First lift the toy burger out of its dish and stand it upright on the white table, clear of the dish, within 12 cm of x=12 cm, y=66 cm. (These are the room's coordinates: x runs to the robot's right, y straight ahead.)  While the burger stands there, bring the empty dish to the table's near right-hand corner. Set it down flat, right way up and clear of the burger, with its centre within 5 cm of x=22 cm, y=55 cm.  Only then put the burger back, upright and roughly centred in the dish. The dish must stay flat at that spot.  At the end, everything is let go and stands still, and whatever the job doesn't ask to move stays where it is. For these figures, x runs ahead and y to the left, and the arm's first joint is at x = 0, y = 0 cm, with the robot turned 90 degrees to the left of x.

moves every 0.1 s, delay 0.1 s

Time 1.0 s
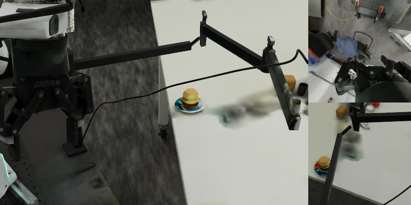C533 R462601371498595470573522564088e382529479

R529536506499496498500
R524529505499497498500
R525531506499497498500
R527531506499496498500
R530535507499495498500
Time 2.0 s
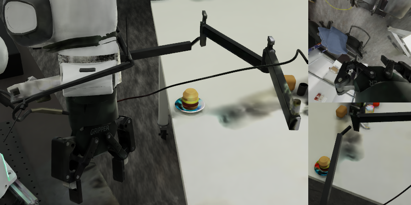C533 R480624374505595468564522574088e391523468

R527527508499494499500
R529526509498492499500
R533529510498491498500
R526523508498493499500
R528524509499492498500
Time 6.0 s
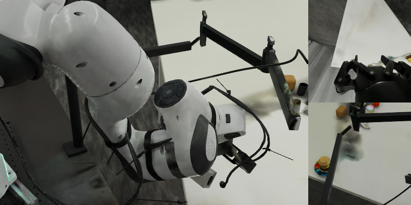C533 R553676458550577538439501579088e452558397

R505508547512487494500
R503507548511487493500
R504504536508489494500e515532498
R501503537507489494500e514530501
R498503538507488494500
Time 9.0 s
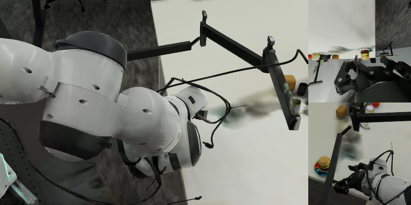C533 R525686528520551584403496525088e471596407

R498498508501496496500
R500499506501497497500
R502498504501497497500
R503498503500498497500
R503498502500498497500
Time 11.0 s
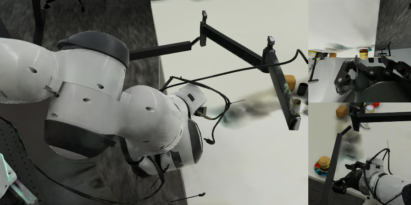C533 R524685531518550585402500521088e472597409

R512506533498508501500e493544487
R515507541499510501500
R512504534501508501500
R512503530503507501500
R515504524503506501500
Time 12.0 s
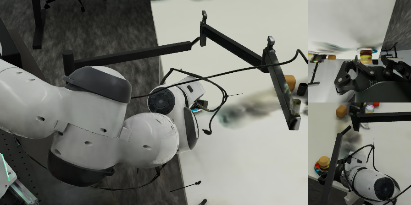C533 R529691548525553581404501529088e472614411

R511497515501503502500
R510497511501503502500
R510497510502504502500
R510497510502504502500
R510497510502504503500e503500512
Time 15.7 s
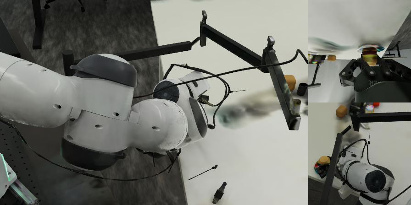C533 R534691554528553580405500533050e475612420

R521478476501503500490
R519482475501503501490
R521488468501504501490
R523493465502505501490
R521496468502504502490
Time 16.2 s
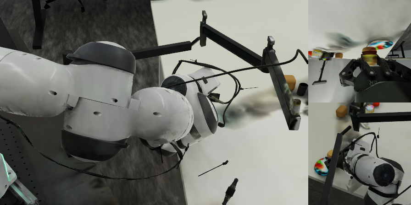C533 R542686547532554578407502537050e475606418

R523497467503505502490
R526497467503505502490e498496491
R524496472503505501490
R526497471503504500490
R527497469503504499490e499498496
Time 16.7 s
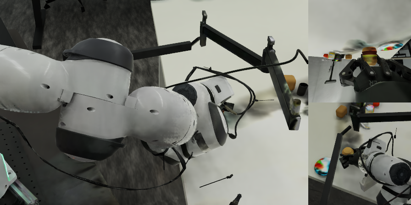C533 R552685534538554575411499545050e475602414

R525499471502503499490
R527499470502504498490
R528499469502504499490e501498502
R525500474502504500490
R526502472502504500490
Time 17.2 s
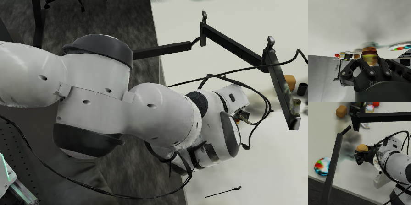C533 R563684521543553573414500551050e474600414

R527502471501505500490
R523503475501504500490
R524504473502504500490
R525506471502505500490
R518507479502503501490
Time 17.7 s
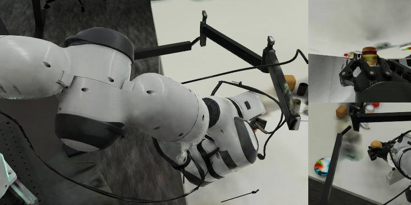C533 R573683510549553569418501557050e475598416

R516508481502503501490e503507511
R515509483502503501490
R510510488502502501490
R508514488502502501490
R506517487503502502490
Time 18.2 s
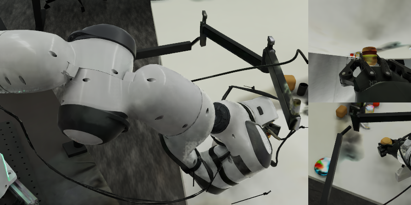C533 R581682502552553567421502561050e476597419

R503518490503501502490
R501522492503501502490
R499525495503501502490
R497525498503501502490
R496527499503500502490
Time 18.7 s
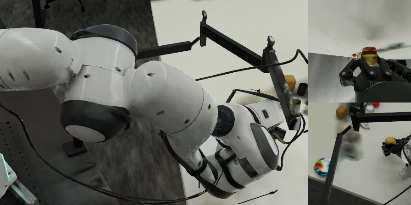C533 R584682499554554565422502562050e477598421

R495529499504500502490
R495528499504500501490e499530498
R494527500504500501490
R494528499504500501490
R494526500504500501490
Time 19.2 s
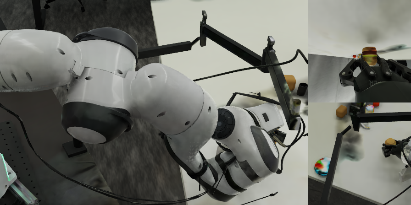C533 R584685499553554565422502563050e477600422

R494525500503499501490
R494524501503499501490
R493524501503499501490e498529497
R493524500503499501490e497528496
R494523498503500501490
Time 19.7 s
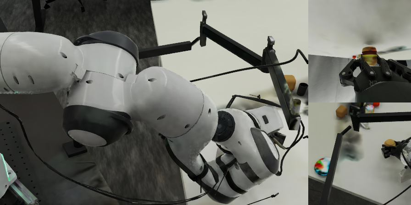C533 R584687499553554565422502562050e477602423

R496521497504501501490
R495521496504501501490
R494521496504501501490
R494521496503501501490
R494520497503501501530
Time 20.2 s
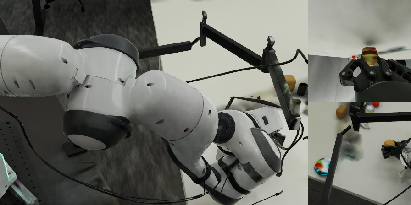C533 R584687499553553566422501562050e477604423

R494519499502500501530
R495514502501499500530
R497508504500499499523
R498501504500499499513
R500497502
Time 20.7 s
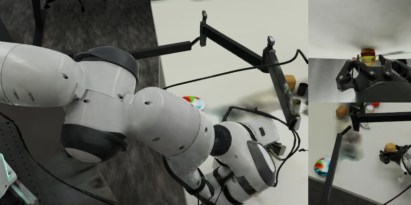C533 R582693499553552567422499563077e476609421

R501497499
R500498498
R499499498
hold
hold
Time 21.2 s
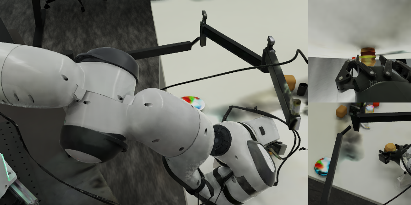C533 R583692499553551567422500563079e476610421

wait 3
R498500499
R498501500
R498502499
R498502499
R499502499
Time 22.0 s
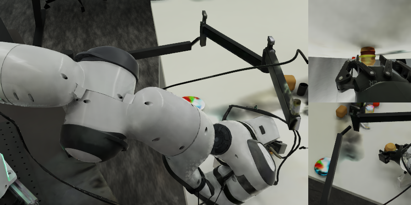C533 R582692499553552567422500562079e476609421

hold
hold
hold
hold
hold
R495497492
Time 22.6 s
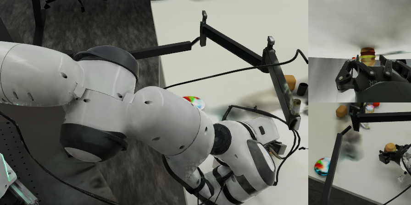C533 R582692499553552567422500562079e476608420

R489494483
R482489471
R477484464
R474482463
R465482482501498502500
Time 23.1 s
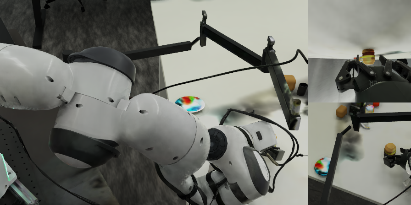C533 R578691490554553566423498564079e473605412

R459482504502499504500
R466485515501498504500
R470486531502498504493
R476489538502499504493
R480489543503500505494
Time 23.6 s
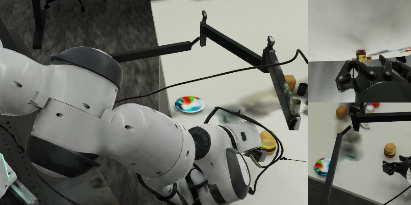C533 R566689490550555567424491564074e468599400

R481489545504501506492
R482489545505502507492
R484489544506503507493
R486489545506503508491
R487489546507504508491
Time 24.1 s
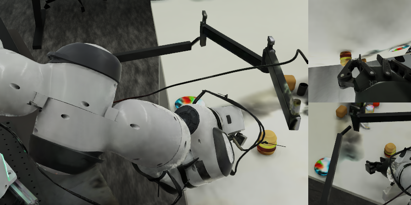C533 R556689507544559568424483563062e468598401

R488490547507504508493e501520503
R489489549508504507492
R489489549508504507492
R490489548509504507492
R492489546509504507491
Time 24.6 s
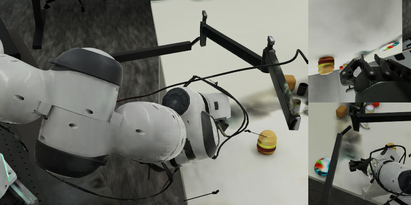C533 R547689523539561569428473564046e469602403

R496489542508504507491e506517515
R500488537507504506493e507512517
R504487531506504504500
R508486525506504503500
R511486521506504502488
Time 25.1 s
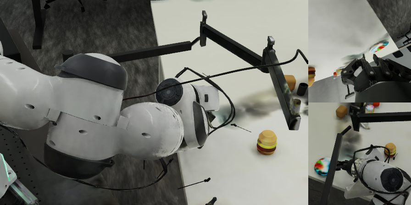C533 R540690536534561572432464563037e471606407

R512487518505504502487e505504513
R513488516505504501489e505502513
R513488516505504501500
R514488516504504500500
R515488515504503499500
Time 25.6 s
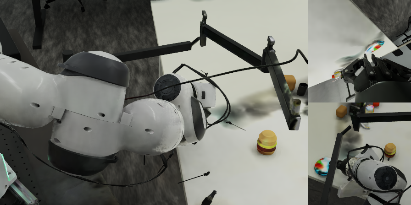C533 R537689541532561573434459563024e472606409

R515488514504503499500
R517488511504503498500e505499513
R519488509504503498500e504499511
R520487507503503497500
R519487506503502497500
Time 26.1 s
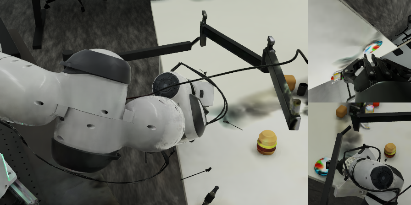C533 R536690543531561573436457564024e473606411

R518487505503502497500
R518487505503502497500
R515487506503502497500
R511489505503501498500
R505494503
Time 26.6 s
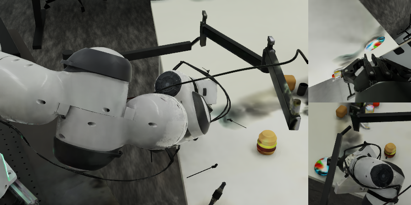C533 R540687544534559573436458564024e474606412

R501498501
hold
R499502499
R499502499
R499502499
R499502499
R499502499
R499502499
R499502499
R499502499
hold
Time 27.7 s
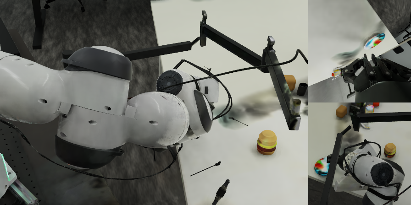C533 R541686545535558574436458564024e474606413

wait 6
R500504500
R500510500
R500514499
R500516499
R500515499e501507506
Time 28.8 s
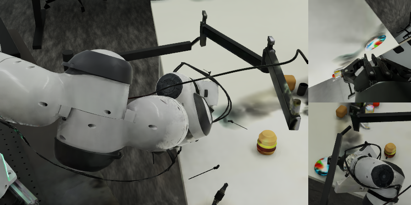C533 R541689544535558574437457564024e474608413

R500513500e502504507
R501511501
R502509502
R502507504
R501506504
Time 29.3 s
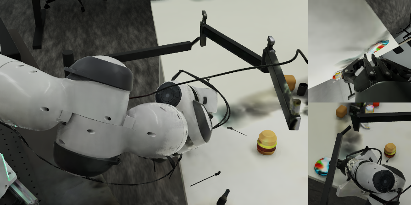C533 R541693543535558574435457563024e473611413

R501505504
R501505503e504495511
R501504503e504494511
R501503503
R502502503
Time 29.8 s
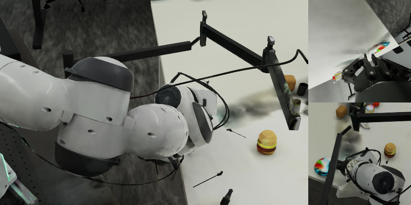C533 R540694543535557574435457563024e474611414

R502501502
R501500502
hold
R501499499499500500475
R501499497499500500475
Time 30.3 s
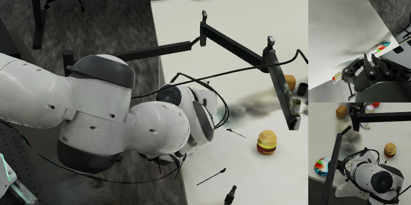C533 R541695545535557574436457563023e474611416

R500499497499500500478
R499500498499500500488
R498500499499500500495
R497501501500500500495
R497501501500500500495
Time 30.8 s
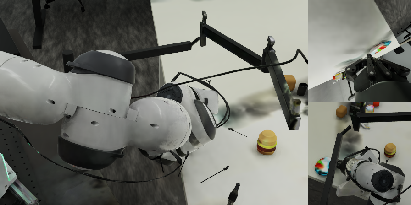C533 R542694544535558574436458564004e475609416

R497501501
R497501500
R498501500
hold
R501492499
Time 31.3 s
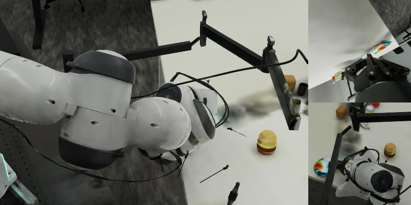C533 R541695544534558574435458563004e475609416

R501484499
R502477499
R503470498
R504476497
R503483497
